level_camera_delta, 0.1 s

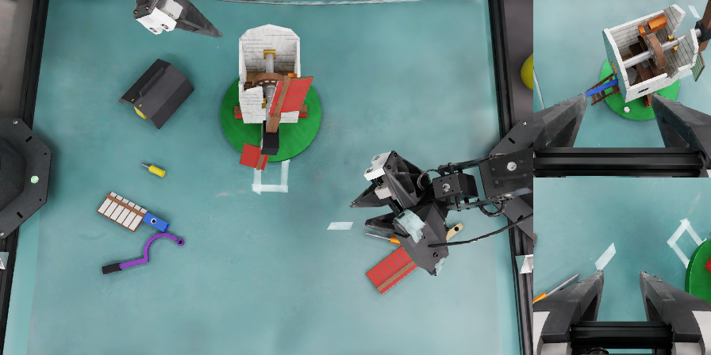R 137 716 101, -65 75 -10, -59 -42 68, 33. L -68 562 353, 66 71 -25, -36 1 -93, 61. Camera 786, -2 98 22, 100 2 0

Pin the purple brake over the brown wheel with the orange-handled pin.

R534507479493505480501 L500500500500500500501
